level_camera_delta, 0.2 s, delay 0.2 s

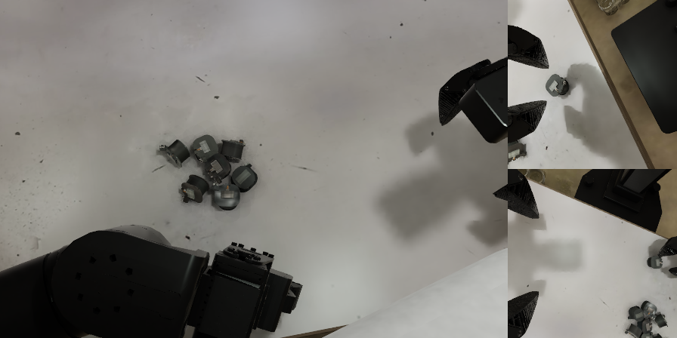R 242 680 235, -22 97 -13, -51 0 86, 92. L 8 772 114, 11 97 23, -94 3 33, 43. Camera 827, 0 95 31, 100 0 0

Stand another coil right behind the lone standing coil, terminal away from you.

R500500500500500500500 L474493598516572504501
